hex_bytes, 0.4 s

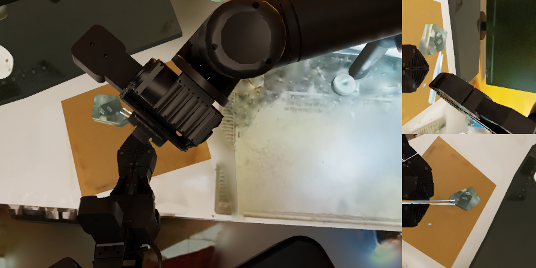R -82 671 228, -24 95 18, 61 0 80, 5. L -103 711 215, 1 35 94, 99 -11 3, 0. Camera 750, 0 95 30, 100 0 0

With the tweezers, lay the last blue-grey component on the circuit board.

6269C878E8607D36C9F72800800800800800800FFF
